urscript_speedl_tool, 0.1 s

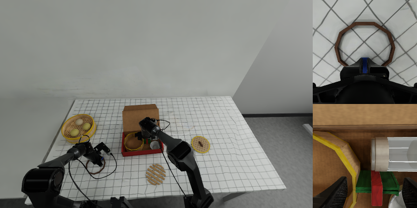R -52 847 470, -3 99 13, 99 1 10, 62. L -350 897 337, 6 99 8, -75 0 66, 9. Camera 910, 1 73 68, 100 -2 0

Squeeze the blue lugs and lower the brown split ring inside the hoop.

speedl(in_tool([-0.003, 0.000, -0.004, 0.00, 0.00, 0.00]), a=5) # right
rq_move(97) # right
speedl(in_tool([0.000, 0.000, 0.000, -0.03, 0.01, -0.03]), a=5) # left
rq_move(255) # left
